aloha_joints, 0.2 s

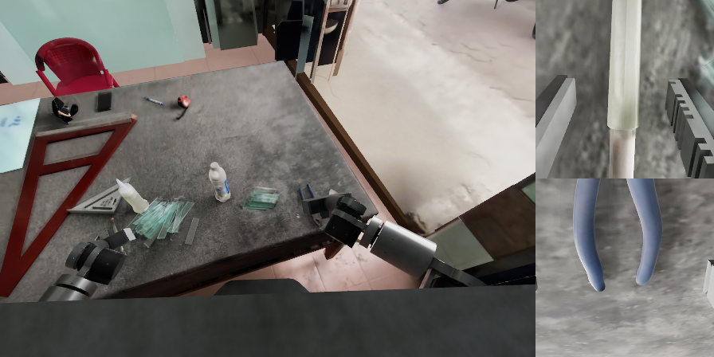R joints 119 -97 34 57 -2 -57 47, 489 -209 77, 50 10 -86, -19 98 0, 60. L joints -75 -94 100 -92 29 57 -51, 371 514 17, 40 26 -88, 54 -84 0, 35. Torso joints 17. Base. Camera 84 -4 849, 55 -3 -83, -3 -100 2
[-1.303, -1.640, 1.740, -1.598, 0.503, 1.000, -0.891, 0.45, 2.078, -1.696, 0.596, 0.989, -0.035, -0.999, 0.826, 0.77, 0.017, 0.000, 0.000, 0.000]

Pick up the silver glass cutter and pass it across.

[-1.303, -1.640, 1.740, -1.598, 0.503, 1.000, -0.891, 0.00, 2.078, -1.696, 0.597, 0.989, -0.034, -1.000, 0.825, 0.76, 0.017, 0.000, 0.000, 0.000]
